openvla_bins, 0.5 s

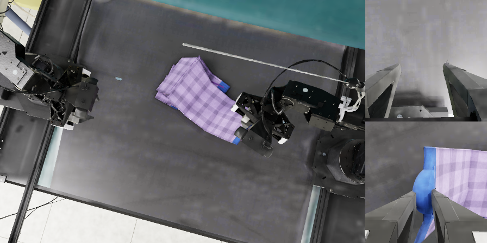R 174 19 882, -25 37 90, -83 -56 1, 11. L -239 -37 894, 41 25 88, -26 95 -15, 43. Camera 1061, 0 -16 -99

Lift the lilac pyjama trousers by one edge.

76 76 58 157 87 136 0 128 128 128 128 128 128 177
